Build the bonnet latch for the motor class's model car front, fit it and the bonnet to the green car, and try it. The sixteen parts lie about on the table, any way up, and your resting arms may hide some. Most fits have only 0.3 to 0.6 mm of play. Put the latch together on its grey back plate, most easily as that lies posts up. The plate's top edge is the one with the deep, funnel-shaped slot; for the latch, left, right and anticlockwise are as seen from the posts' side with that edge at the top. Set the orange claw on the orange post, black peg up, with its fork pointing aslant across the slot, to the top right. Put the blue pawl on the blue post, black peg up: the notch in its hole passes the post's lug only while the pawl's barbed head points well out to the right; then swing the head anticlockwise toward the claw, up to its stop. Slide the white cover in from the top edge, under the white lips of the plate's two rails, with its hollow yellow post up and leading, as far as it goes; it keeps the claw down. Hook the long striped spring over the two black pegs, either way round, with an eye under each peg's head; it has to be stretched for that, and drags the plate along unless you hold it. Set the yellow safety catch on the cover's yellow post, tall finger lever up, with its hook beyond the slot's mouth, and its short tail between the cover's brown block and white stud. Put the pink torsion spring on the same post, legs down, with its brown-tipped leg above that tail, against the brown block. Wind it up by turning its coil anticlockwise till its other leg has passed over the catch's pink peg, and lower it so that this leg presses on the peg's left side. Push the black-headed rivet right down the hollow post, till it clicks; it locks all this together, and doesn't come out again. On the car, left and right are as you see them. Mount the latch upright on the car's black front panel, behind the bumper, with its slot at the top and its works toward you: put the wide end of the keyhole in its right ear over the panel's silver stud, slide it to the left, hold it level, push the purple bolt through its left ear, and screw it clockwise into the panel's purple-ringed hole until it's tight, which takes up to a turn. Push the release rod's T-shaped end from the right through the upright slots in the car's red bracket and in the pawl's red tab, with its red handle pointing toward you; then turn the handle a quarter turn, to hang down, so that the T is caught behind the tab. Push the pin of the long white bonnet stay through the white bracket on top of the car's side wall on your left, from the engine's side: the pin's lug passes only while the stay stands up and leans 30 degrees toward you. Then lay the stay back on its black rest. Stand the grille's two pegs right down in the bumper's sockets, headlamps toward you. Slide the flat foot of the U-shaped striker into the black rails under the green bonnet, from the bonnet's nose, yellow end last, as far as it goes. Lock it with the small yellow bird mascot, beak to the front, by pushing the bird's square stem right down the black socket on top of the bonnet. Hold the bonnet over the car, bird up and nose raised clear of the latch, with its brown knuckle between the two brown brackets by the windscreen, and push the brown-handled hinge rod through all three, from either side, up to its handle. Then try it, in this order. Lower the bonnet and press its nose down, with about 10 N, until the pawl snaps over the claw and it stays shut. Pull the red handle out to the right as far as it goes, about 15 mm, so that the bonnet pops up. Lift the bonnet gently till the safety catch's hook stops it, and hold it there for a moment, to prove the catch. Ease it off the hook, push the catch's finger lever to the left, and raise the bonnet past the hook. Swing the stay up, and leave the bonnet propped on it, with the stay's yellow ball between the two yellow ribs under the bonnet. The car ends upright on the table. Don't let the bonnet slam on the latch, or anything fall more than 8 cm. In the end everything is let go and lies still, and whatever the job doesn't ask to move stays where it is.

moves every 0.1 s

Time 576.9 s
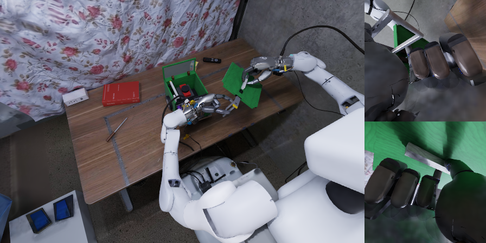C559 R577668406446581476578537449010e679652350 L553675371589512455541523588063e491681274

L501500502
L502500501
L502499502
L501499502
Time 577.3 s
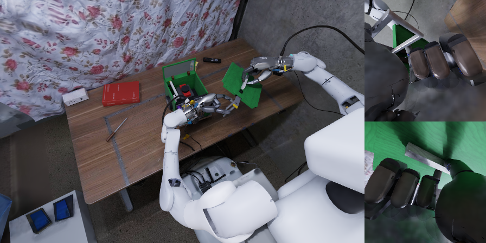C559 R577668406446581476578537449010e679652350 L553675372589512455541523588063e491681275

L500499502
L500500502
L502500504
L503500504
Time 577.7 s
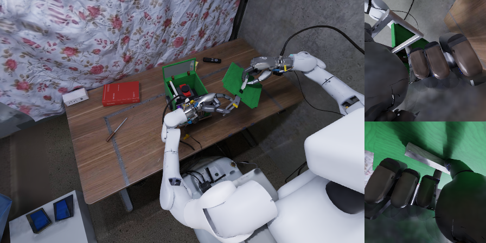C559 R577668406446581476578537449010e679652350 L554675373589512455541523588063e492681276

L502500505e497497505
L502501505e497497505
L501501503
hold
